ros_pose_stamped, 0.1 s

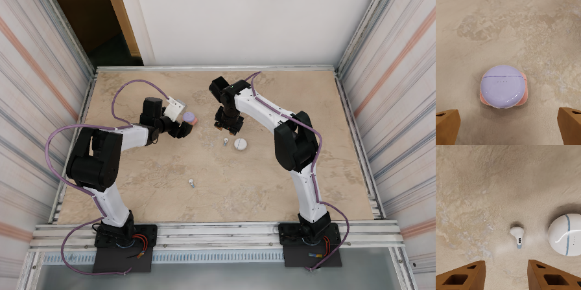R 373 -36 76, 9 10 -99, -42 -90 -12, 30. L 426 139 67, 61 -49 -63, -64 -77 -1, 73. Camera -174 0 939, 49 0 -87, -1 -100 0
right_pose: {position: {x: 0.3732, y: -0.0357, z: 0.0756}, orientation: {x: -0.973, y: 0.220, z: -0.033, w: 0.056}}
right_gripper: {position: 0.0301}
left_pose: {position: {x: 0.4259, y: 0.1389, z: 0.0667}, orientation: {x: 0.847, y: -0.308, z: 0.409, w: 0.141}}
left_gripper: {position: 0.0734}

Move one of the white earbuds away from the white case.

right_pose: {position: {x: 0.3715, y: -0.0389, z: 0.0688}, orientation: {x: -0.976, y: 0.211, z: -0.033, w: 0.036}}
right_gripper: {position: 0.0310}
left_pose: {position: {x: 0.4224, y: 0.1477, z: 0.0747}, orientation: {x: 0.847, y: -0.300, z: 0.418, w: 0.135}}
left_gripper: {position: 0.0740}
